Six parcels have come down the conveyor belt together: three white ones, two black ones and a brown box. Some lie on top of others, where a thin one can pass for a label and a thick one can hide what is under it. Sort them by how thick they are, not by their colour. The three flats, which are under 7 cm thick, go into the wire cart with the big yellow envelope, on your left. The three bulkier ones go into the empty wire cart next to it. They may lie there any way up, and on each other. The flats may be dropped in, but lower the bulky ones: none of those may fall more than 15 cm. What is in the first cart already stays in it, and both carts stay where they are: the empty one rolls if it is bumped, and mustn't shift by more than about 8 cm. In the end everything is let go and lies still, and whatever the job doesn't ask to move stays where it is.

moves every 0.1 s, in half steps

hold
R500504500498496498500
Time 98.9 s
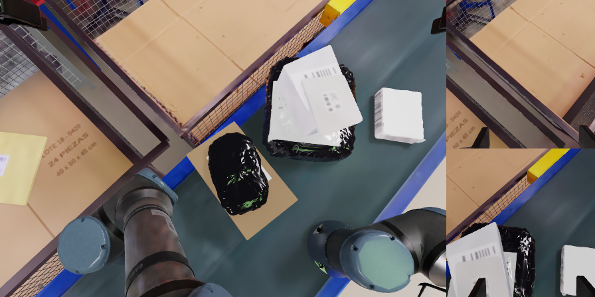C574 R591579323500587550600502497088 L410582333501587548600502495087

R498510502496490496500
R496518504494482492500
R496526504490474488500
R494534506488466486500
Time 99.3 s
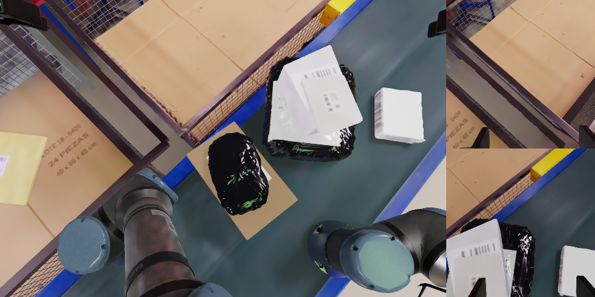C574 R591580324499588548600499504088 L410582333501587548600502495087

R494542506486458482500
R492550506484452482500
R492556506482446480500
R490560506480440480500
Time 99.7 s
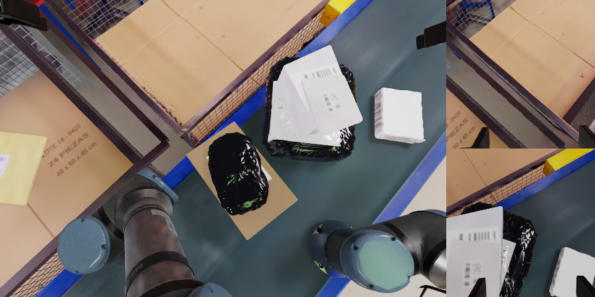C574 R590586325497591542597492523088 L410582333501587548600502495087

R490564506480434480500
R490568506478430480500
R490572504478426482500
R490574504478422484500
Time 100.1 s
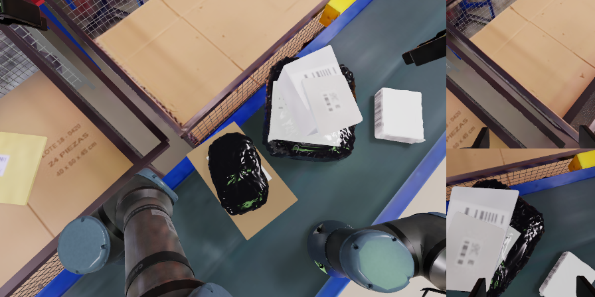C574 R589594325495594532586488550088 L410582333501587548600502495087

R492576502478420486500
R492576500480418490500
R492576500480416492500
R492574498482416496500
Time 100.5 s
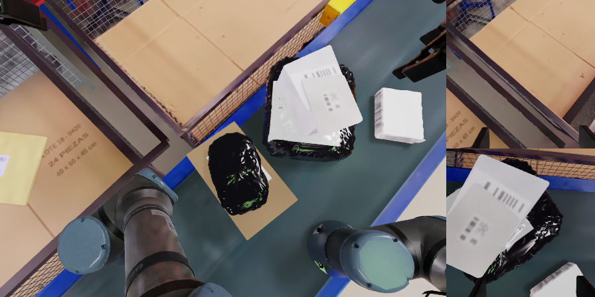C574 R588601325491597523567489574088 L410582333501587548600502495087

R492572496484416498500
R494570496486418502500
R494568494488420504500
R494564494488424506500
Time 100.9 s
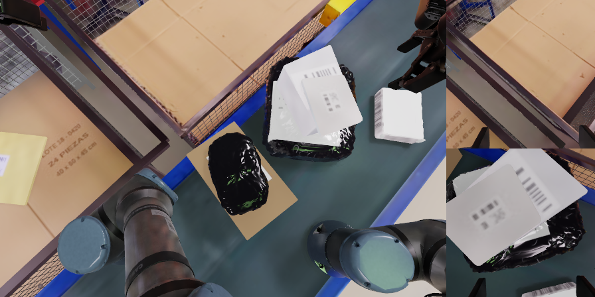C574 R587611325485598511534495594088 L410582333501587548600502495087

R494560494490428508500
R494556494492432510500
R496552494494436512500
R496548494494442512500
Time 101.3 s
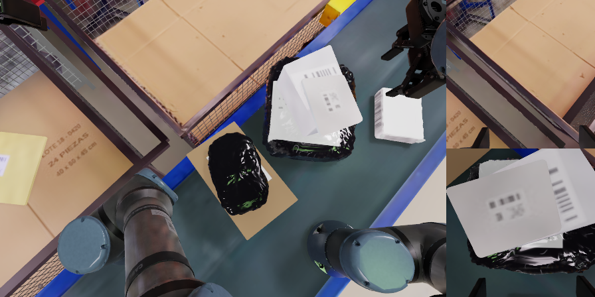C574 R586617324480598503509499600088 L410582333501587548600502495087

R496542494496448512500
R498538494496456510500
R498532494498462510500
R498524496498470508500
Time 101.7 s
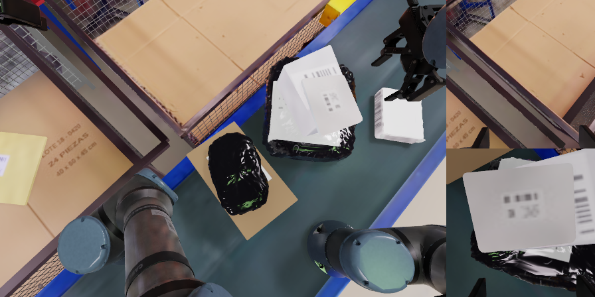C574 R585622324475597496486500599088 L410582333501587548600502495087

R500518496500478506500
R500512498500486504500
R500508498500492502500
R500504498
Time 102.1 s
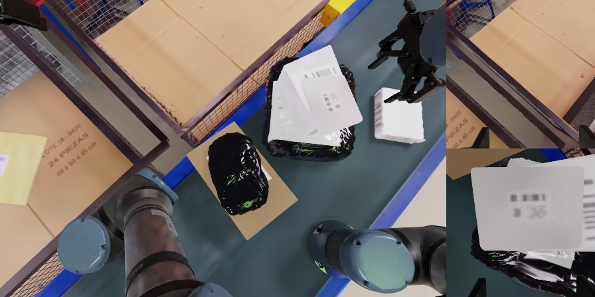C574 R585624323473596494479500598088 L410582333501587548600502495087

hold
hold
hold
hold
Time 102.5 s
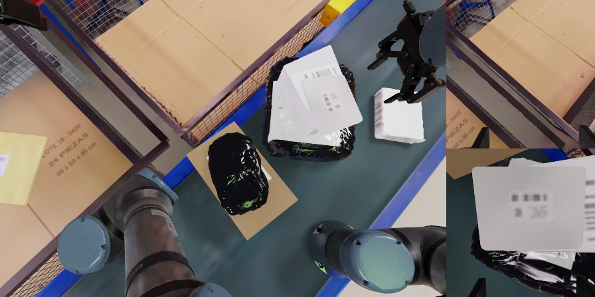C574 R585624323473596494478500598088 L410582333501587548600502495087

L510506508500504496500
L542522528498512486500
L592546554494526470500
L658576581488542452500
L728602595480556432500
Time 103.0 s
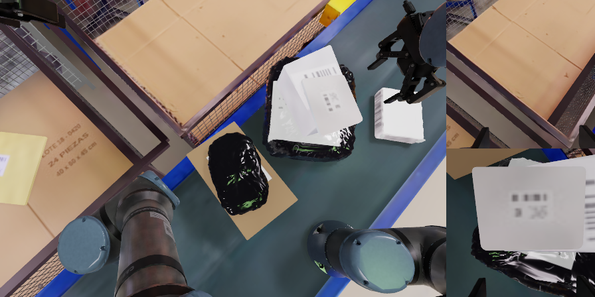C574 R585624323473596494478500598088 L419586338515588546599491486087

L698588575482548444500
L750602565474554432500
L692576541478540450500
L750592529468546438500
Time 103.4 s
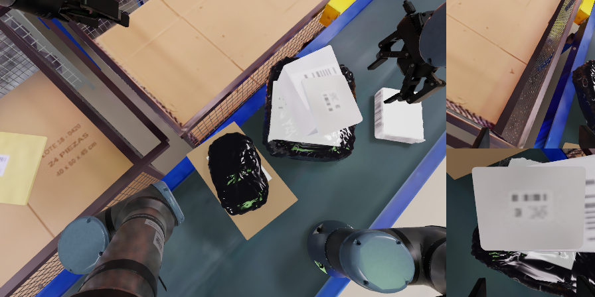C574 R585624323473596494478500598088 L443597347542584534589467469087

L694570515474536454500
L756588497462544442500
L698568491468534456500
L756586465456540446500
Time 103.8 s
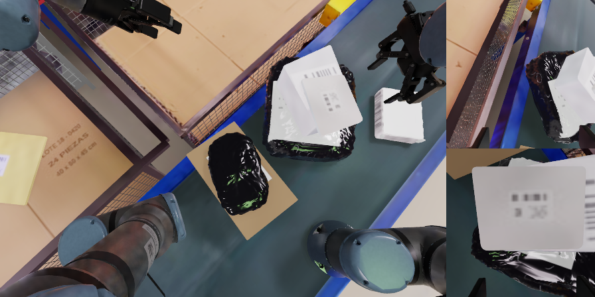C574 R585624323473596494478500598088 L473607348566574512571442460087

L698566467464530458500
L746582437452536452500
L686562447462526464500
L722576419450530460500
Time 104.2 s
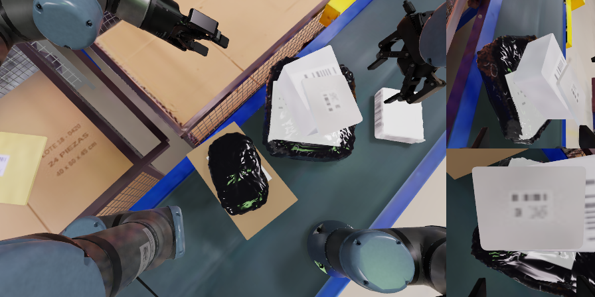C574 R585624323473596494478500598088 L499616343579560491553424463087

L736586395444532460500
L692570409454526470500
L690572397450524472500
L664566401456520478500
